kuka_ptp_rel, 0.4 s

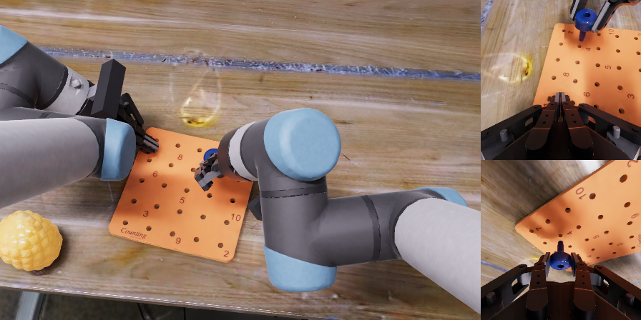R joints -169 -68 126 -174 -71 148, 511 68 75, 35 40 -85, -74 67 1, 31. L joints -185 -60 115 -150 -125 81, 554 196 30, 3 -58 -82, -100 -4 0, 1. Camera 152 1 752, 47 4 -88, 8 -100 0

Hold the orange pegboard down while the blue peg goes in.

R: PTP_REL {A1 -0.02, A2 1.16, A3 0.19, A4 -1.34, A5 0.01, A6 -0.02}
R: GRIP(0.0)
L: GRIP(0.0)
